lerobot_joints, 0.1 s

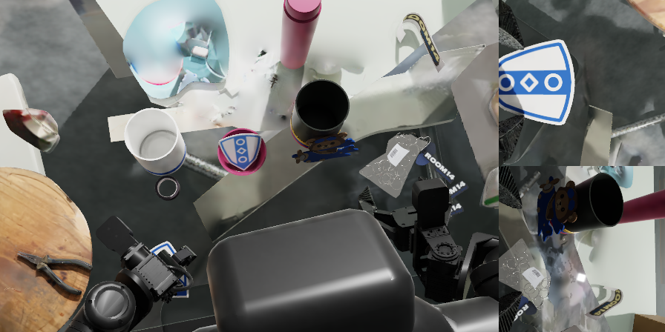R joints 12 -71 63 -126 -55 -17 -55, 252 -255 147, 72 0 -69, -1 -100 0, 94. L joints 18 39 -33 -110 102 12 69, 156 192 7, 0 0 -100, 58 -82 0, 79. Camera 94 40 1275, 20 -4 -98, -18 -98 0
{"right_j1.pos": 12.2, "right_j2.pos": -70.9, "right_j3.pos": 62.9, "right_j4.pos": -126.0, "right_j5.pos": -55.2, "right_j6.pos": -16.8, "right_j7.pos": -54.8, "right_grip.pos": 100, "left_j1.pos": 18.2, "left_j2.pos": 39.3, "left_j3.pos": -32.9, "left_j4.pos": -110.4, "left_j5.pos": 101.7, "left_j6.pos": 12.4, "left_j7.pos": 68.9, "left_grip.pos": 84}

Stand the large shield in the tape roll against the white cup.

{"right_j1.pos": 12.2, "right_j2.pos": -70.9, "right_j3.pos": 62.9, "right_j4.pos": -126.0, "right_j5.pos": -55.2, "right_j6.pos": -16.8, "right_j7.pos": -54.8, "right_grip.pos": 100, "left_j1.pos": 19.8, "left_j2.pos": 40.9, "left_j3.pos": -31.4, "left_j4.pos": -114.9, "left_j5.pos": 103.0, "left_j6.pos": 11.6, "left_j7.pos": 71.2, "left_grip.pos": 66}
